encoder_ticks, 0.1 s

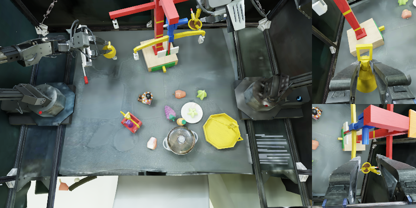R joints -20 -22 -2 -5 74 -43, 136 -140 412, 29 56 -78, 83 26 50, 27. L joints 52 -25 61 -97 31 140, 190 184 178, 24 -86 -44, -93 -8 -36, 14. Camera -257 -3 828, 29 0 -96, -2 -100 0
1821,1801,2027,1991,2890,1557,27,2639,1761,2747,944,2402,3639,14

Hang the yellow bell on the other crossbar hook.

1821,1801,2027,1991,2890,1557,28,2648,1779,2724,823,2456,3632,0
